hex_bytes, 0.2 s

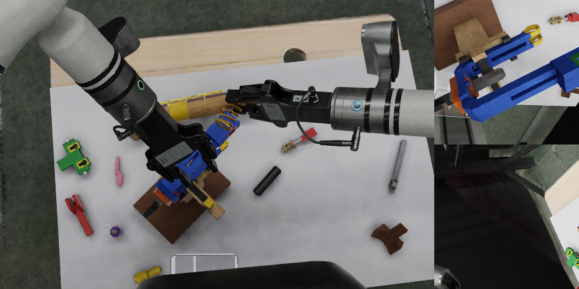R 32 672 193, -89 41 18, 36 89 -27, 26. L -29 678 96, 49 76 -44, 85 -30 43, 38. Camera 1018, 0 98 19, 100 0 0

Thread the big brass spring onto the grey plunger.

7068B771D8D68677AAFFF800800800800800800631
